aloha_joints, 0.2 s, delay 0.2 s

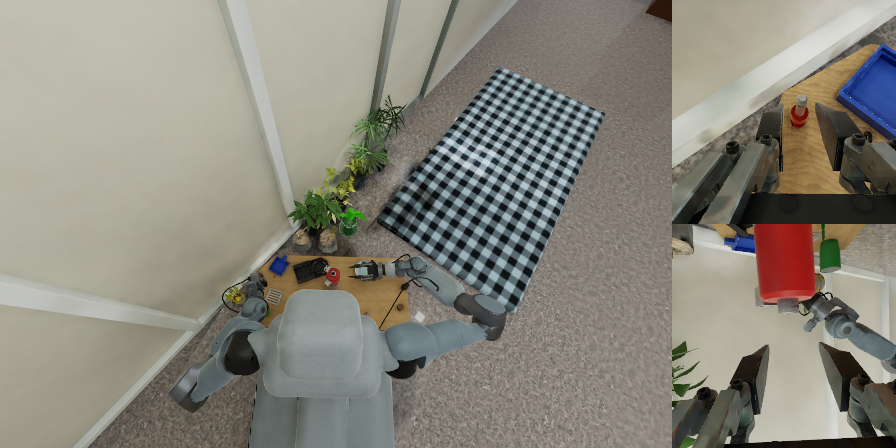R joints -17 24 -58 91 -127 -28 51, 330 -102 323, -3 96 -27, -100 -3 2, 42. L joints 93 -51 -17 -102 -52 9 -32, 356 373 116, 68 19 -71, 27 -96 0, 25. Camera -4 -20 1557, 42 -1 -91, 2 -100 2
[1.629, -0.887, -0.291, -1.778, -0.908, 0.152, -0.556, 0.25, -0.298, 0.416, -1.004, 1.581, -2.224, -0.497, 0.898, 0.41]

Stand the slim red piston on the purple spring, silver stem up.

[1.596, -0.895, -0.276, -1.741, -0.902, 0.154, -0.541, 0.20, -0.298, 0.416, -1.004, 1.581, -2.224, -0.497, 0.898, 0.41]
